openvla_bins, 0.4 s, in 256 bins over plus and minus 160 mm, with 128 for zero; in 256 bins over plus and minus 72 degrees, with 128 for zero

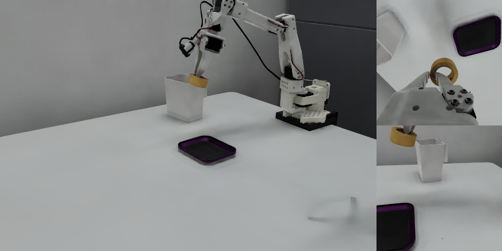R 24 -111 849, -32 91 25, 30 35 -89, 8. Camera 340, 0 -94 -35

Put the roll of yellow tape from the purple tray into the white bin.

120 114 163 140 112 127 0
